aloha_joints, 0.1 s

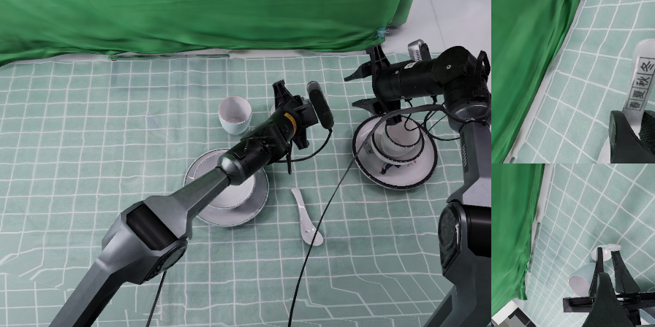R joints -9 112 -97 32 56 42, 479 -243 186, 41 47 -79, -74 -34 -58, 43. L joints -48 146 -129 35 27 6, 509 -152 85, 72 -38 -58, -69 -40 -60, 16. Camera -12 -10 885, 43 -3 -90, -1 -100 2
[-0.832, 2.550, -2.255, 0.619, 0.468, 0.104, 0.16, -0.153, 1.961, -1.686, 0.554, 0.974, 0.738, 0.44]

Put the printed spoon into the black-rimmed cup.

[-0.838, 2.544, -2.253, 0.616, 0.453, 0.092, 0.00, -0.144, 1.981, -1.697, 0.544, 1.000, 0.749, 0.43]
